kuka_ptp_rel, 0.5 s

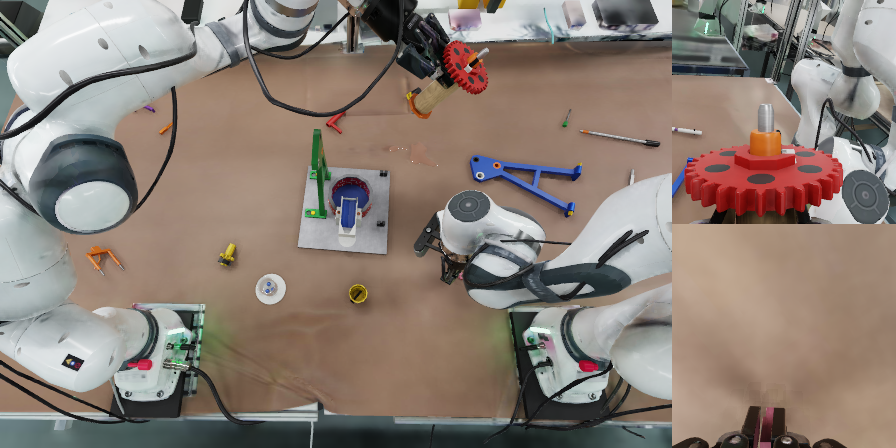R joints 35 -1 21 -160 -2 145 4, 160 -273 38, -16 -21 -96, 81 -58 0, 9. L joints -25 36 -26 -62 -49 106 72, 413 -154 475, -50 -75 -44, -87 43 26, 36. Camera -10 28 930, 33 2 -94, 0 -100 -3

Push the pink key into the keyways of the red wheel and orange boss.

R: PTP_REL {A1 0.52, A2 -23.76, A3 -1.15, A4 -0.37, A5 5.10, A6 -13.69, A7 5.14}
R: GRIP(0.0)
L: GRIP(0.1)
